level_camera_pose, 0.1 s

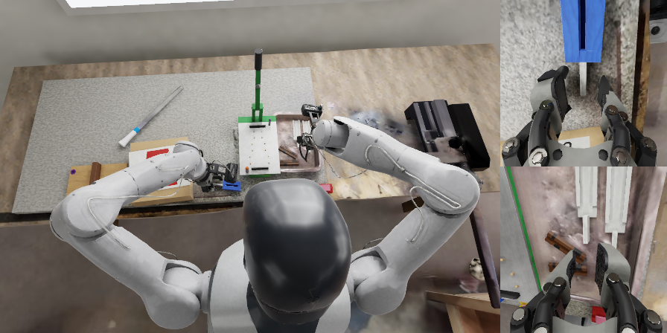R 198 948 441, -19 92 34, 98 21 0, 23. L -142 1001 289, 25 97 -3, -10 0 -99, 33. Camera 1015, -1 94 34, 100 1 0
R549737360481592534598521500023 L464750322525597497490500401033

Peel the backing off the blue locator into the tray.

R549737360481592534598521500024 L465751322526597497490500401000
